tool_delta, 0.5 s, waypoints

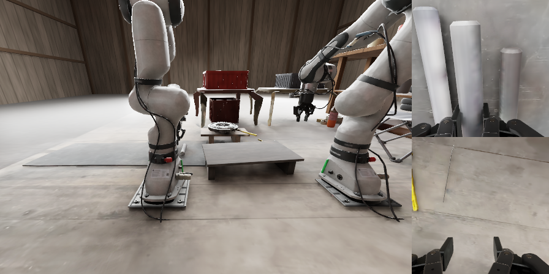R 623 239 999, 0 100 0, 98 0 17, 55. L -195 371 927, -1 98 -19, 100 1 0, 29. Camera 436, 0 33 94, 100 0 0

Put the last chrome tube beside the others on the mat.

R500500500500500500501 L509501537500500500471
